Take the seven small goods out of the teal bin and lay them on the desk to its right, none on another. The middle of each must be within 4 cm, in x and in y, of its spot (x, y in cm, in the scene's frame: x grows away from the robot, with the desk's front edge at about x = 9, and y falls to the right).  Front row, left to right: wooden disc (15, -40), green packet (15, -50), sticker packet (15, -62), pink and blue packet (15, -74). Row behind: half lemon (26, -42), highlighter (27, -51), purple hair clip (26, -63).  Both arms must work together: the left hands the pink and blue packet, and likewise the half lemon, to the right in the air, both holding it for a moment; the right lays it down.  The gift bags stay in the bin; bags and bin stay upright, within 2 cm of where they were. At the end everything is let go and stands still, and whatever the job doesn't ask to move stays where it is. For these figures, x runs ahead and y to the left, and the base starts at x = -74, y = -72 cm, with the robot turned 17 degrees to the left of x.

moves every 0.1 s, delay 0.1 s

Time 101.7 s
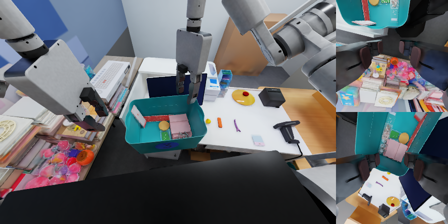C555 R523608347501599484457515589084e582541332 L430602307500600500509500400061e363535298 E491554

hold
B497500506
B493500511
B490500516
B488500519
B487500521
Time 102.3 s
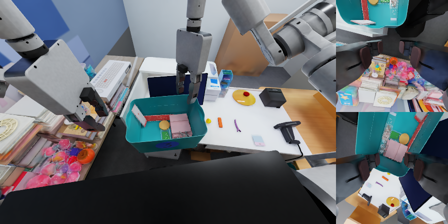C555 R522608347501599484456515589084e582541332 L430602306500600500509500400061e363535298 E491554

B487500522
B487500523
B487500523
B488501523
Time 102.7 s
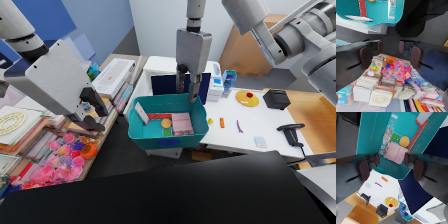C555 R524606348501599484456515589084e583539333 L431600307500600500510500400061e365533298 E491554

B488501523
B488501523
B487501523
B487501522
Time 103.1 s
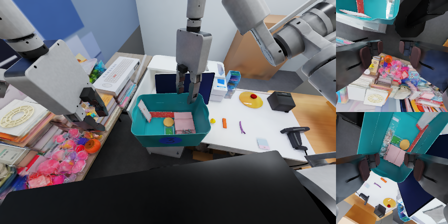C554 R524606349501599484456515588084e584539335 L432599307500600500510500401061e366533299 E491554

B487501523
B487501523
B488501523
B488500523
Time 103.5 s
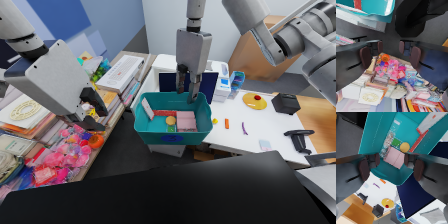C555 R521604349502599484454515588084e581537335 L430598306500600500511500401061e363531297 E491554

B488500523
B487500523
B487500523
B487500523
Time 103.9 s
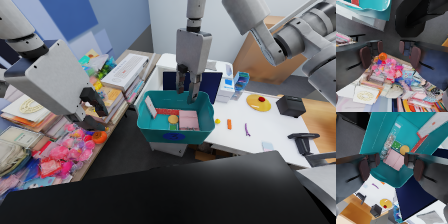C555 R523605350501599484456515588084e583538336 L431599309500600500510500400061e364532300 E491554

B487500523
B487499523
B487499523
B491499517
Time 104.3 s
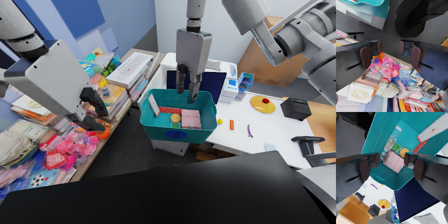C554 R520607349502599484455515588084e580539335 L428600307500600500511500401061e362533298 E491554

B494499512
B497499507
hold
hold
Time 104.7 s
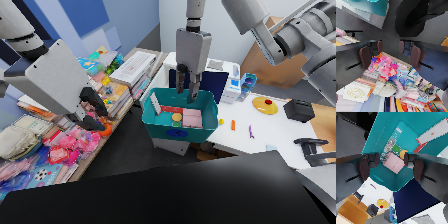C554 R521607350501599484456515588084e581539335 L429600308500600500510500400061e362533300 E491554

hold
hold
hold
R496509498
R492519495
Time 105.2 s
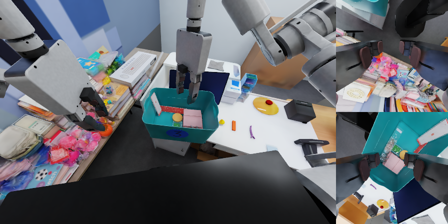C554 R521608350501599484456515589084e581542336 L429600308500600500510500400061e362533300 E491554

R488531492
R485540490
R486548489
R488552490500499499500
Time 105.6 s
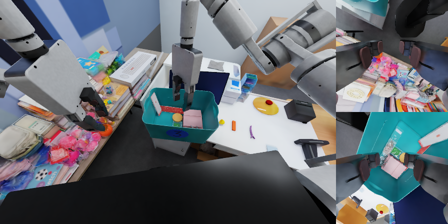C554 R515624347501599484457515589084e580552337 L429600308500600500510500400061e362533300 E491554

R492553493
R496552496
R499550497
R501548498
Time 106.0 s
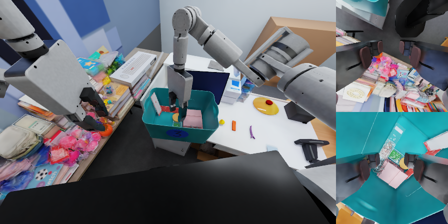C554 R512646344502599484456515588084e581564337 L429600308500600500510500400061e362533300 E491554

R501538499e509516500
R501528499e508510500
R503514500
R501503499
